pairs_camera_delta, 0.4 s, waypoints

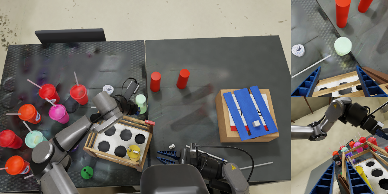R 58 239 1022, -96 -27 2, 19 -63 76, 23. L -68 36 1194, 25 -7 96, 87 45 -20, 75. Camera 1308, -1 -38 -92

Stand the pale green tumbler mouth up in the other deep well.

R: position x=+40 y=-2 z=-36 rotation rx=-7.5 ry=-15.6 rz=+10.6 grip=+1 | L: position x=+29 y=-15 z=+24 rotation rx=+0.4 ry=+0.3 rz=+1.3 grip=+1
